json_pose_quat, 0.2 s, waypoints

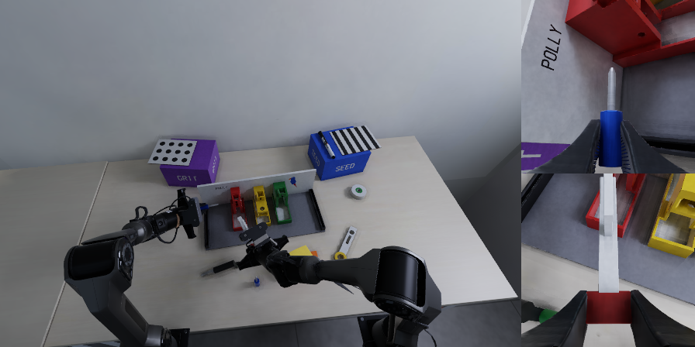R 255 39 83, 58 30 -75, 45 -89 -1, 31. L 403 219 87, 61 -54 -58, -75 -15 -65, 16. Camera -77 17 874, 62 -1 -79, -6 -100 -3
{"right": {"position": [0.255, 0.039, 0.083], "rotation": [0.087, -0.912, -0.212, -0.341], "gripper": 0.031}, "left": {"position": [0.403, 0.219, 0.087], "rotation": [0.046, -0.605, 0.651, -0.456], "gripper": 0.016}}

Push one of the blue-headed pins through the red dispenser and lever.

{"right": {"position": [0.278, 0.050, 0.056], "rotation": [0.082, -0.913, -0.206, -0.342], "gripper": 0.005}, "left": {"position": [0.409, 0.202, 0.053], "rotation": [0.016, -0.596, 0.668, -0.446], "gripper": 0.000}}
